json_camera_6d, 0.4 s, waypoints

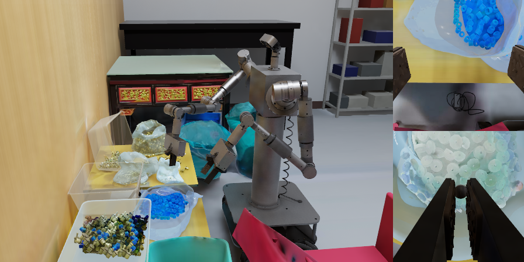R -132 187 1889, -13 96 25, -55 -28 78, 7. L 42 192 1489, -57 79 20, -14 -33 93, 78. Camera 902, 0 -94 -34
{"right": {"position": [-0.132, 0.187, 1.889], "rotation": [-0.822, 0.041, -0.567, -0.554, -0.282, 0.783], "gripper": 0.007}, "left": {"position": [0.042, 0.192, 1.489], "rotation": [-0.807, -0.510, -0.299, -0.136, -0.331, 0.934], "gripper": 0.078}}

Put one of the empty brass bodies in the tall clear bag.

{"right": {"position": [-0.132, 0.186, 1.888], "rotation": [-0.823, 0.037, -0.567, -0.554, -0.277, 0.785], "gripper": 0.028}, "left": {"position": [0.042, 0.192, 1.489], "rotation": [-0.806, -0.511, -0.300, -0.137, -0.332, 0.933], "gripper": 0.078}}
